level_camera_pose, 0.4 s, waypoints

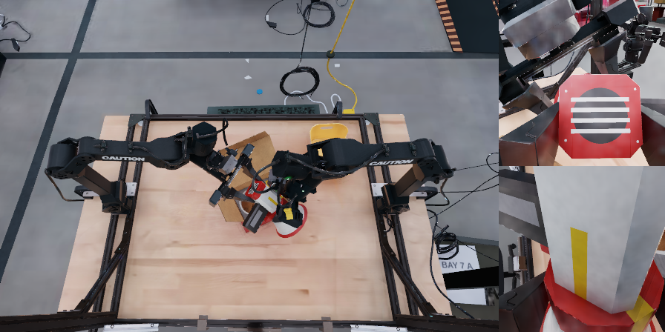R 63 773 221, -46 84 -27, 16 38 91, 67. L 6 724 253, 83 22 -51, -53 3 -85, 48. Camera 1032, -1 91 41, 100 2 0
R516693305454584473516538591067 L501681313583522449447503415048

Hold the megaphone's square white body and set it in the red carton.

R516693305453584472515539591080 L502681313583523449447503415005
